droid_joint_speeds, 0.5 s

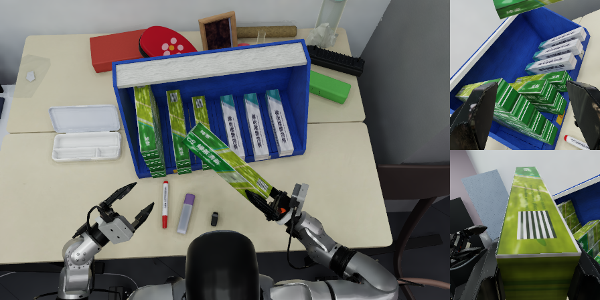R joints -10 -82 37 -37 93 -35 27, 244 -76 243, 54 77 34, 83 -41 -38, 35. L joints 26 59 45 -36 -42 -5 -44, 227 173 247, 72 -69 -7, -57 -54 -62, 58. Camera -12 6 1035, 40 -3 -91, -3 -100 1

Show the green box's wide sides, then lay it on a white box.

[0.05, -0.04, -0.14, 0.23, -0.19, 0.10, -0.51, 0.72, -0.23, 0.10, -0.36, -0.13, -0.20, 0.50, 0.77, 0.27]
